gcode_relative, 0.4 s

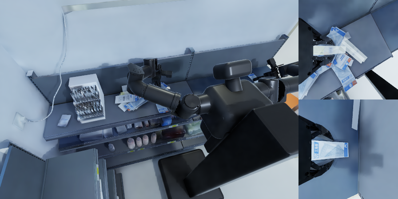R 376 -702 11, 49 3 -87, 4 -100 -1, 79. L 434 235 51, -9 -16 -98, -87 49 0, 38. Camera -367 512 1027, 59 -14 -80, -23 -97 0

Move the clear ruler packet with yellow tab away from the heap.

T1 G91 G1 X-0.4 Y-0.2 Z6.3 A0.0 B0.0 C0.2 S103.0
T2 G91 G1 X-0.2 Y-0.1 Z4.0 A0.2 B0.1 C0.0 S18.9
